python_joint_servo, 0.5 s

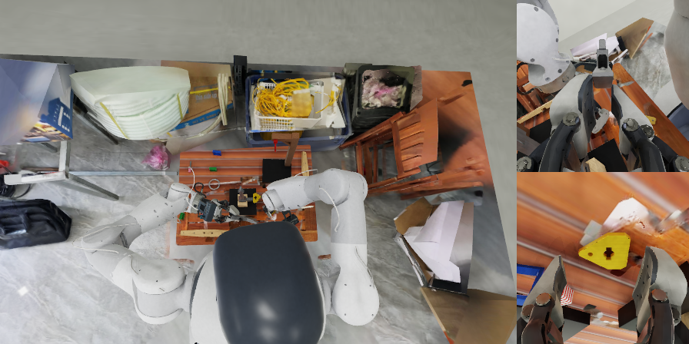R joints 6 -90 -62 -94 -124 -26 -20, 318 -63 22, 0 0 -100, -55 83 0, 63. L joints 57 -36 -13 -91 97 -28 65, 241 87 223, -27 -96 -2, -90 25 -37, 13. Camera 73 3 1325, 30 1 -95, 4 -100 0
right.servo_j([0.106, -1.570, -1.074, -1.645, -2.171, -0.454, -0.341])
right.gripper.move(0.063)
left.servo_j([0.998, -0.621, -0.232, -1.580, 1.691, -0.485, 1.143])
left.gripper.move(0.013)

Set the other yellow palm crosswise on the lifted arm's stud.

right.servo_j([0.083, -1.575, -1.081, -1.623, -2.178, -0.446, -0.337])
left.gripper.move(0.000)
